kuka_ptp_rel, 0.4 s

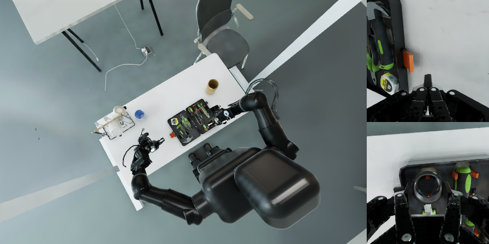R joints 93 -7 -53 90 -1 2 -23, 274 -164 59, 3 2 -100, 7 100 2, 50. L joints -66 35 24 -56 46 -39 -16, 362 244 75, 6 -48 -88, -2 88 -48, 0. Camera 259 119 1180, 13 -7 -99, -53 -85 -1

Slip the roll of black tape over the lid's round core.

R: PTP_REL {A1 -0.68, A2 0.38, A3 0.02, A4 -2.81, A5 -0.05, A6 2.08, A7 0.10}
R: GRIP(34.3)
